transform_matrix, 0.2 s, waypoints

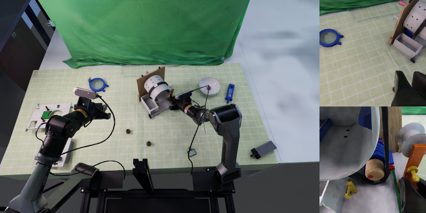R 422 -83 41, 73 57 -37, 53 -82 -21, 8. L 227 223 285, 68 -25 -69, -31 -95 4, 15. Camera -136 -10 934, 49 0 -87, 1 -100 0
right matrix: 0.429 0.532 0.730 0.422 0.044 -0.820 0.571 -0.083 0.902 -0.213 -0.375 0.041; gripper: 0.008
left matrix: 0.665 -0.308 0.681 0.227 -0.188 -0.951 -0.247 0.223 0.723 0.036 -0.690 0.285; gripper: 0.015

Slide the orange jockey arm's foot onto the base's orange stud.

right matrix: 0.366 0.534 0.762 0.421 0.138 -0.841 0.523 -0.079 0.920 -0.086 -0.381 0.042; gripper: 0.000
left matrix: 0.665 -0.308 0.681 0.227 -0.187 -0.951 -0.247 0.223 0.723 0.036 -0.690 0.285; gripper: 0.014
